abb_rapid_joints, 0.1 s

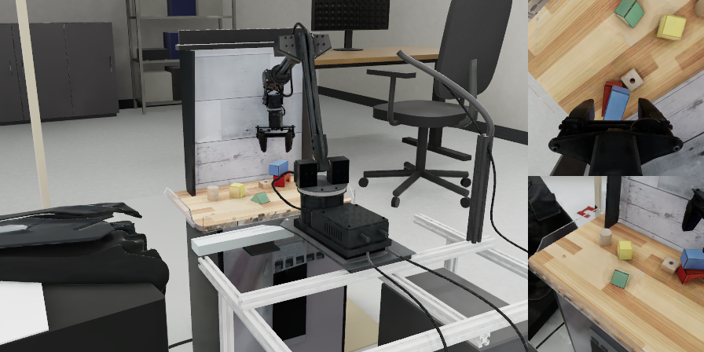R joints -14 22 1 0 69 25, 348 -90 106, -7 -1 -100, 63 77 -5, 52. Camera -836 561 436, 85 -44 -29, -46 -89 -1
MoveAbsJ [-14.2,22.4,0.8,-0.3,69.3,24.9], vmax, fine, tool0;
g_MoveTo 51.6;

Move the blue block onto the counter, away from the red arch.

MoveAbsJ [-15.1,23.8,0.2,0.1,67.0,29.4], vmax, fine, tool0;
